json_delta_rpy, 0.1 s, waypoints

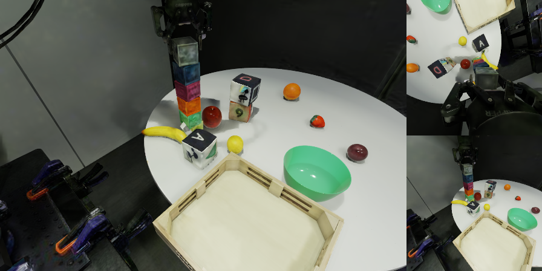R 581 -32 297, 0 0 -100, -89 45 0, 74. Camera 207 -422 474, 56 50 -66, 66 -75 -2

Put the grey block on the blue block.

{"arm": {"position": {"x": -1.8, "y": -0.2, "z": 35.1}, "rotation": {"roll": -0.2, "pitch": -0.2, "yaw": 0.2}, "grip": 1.00}}
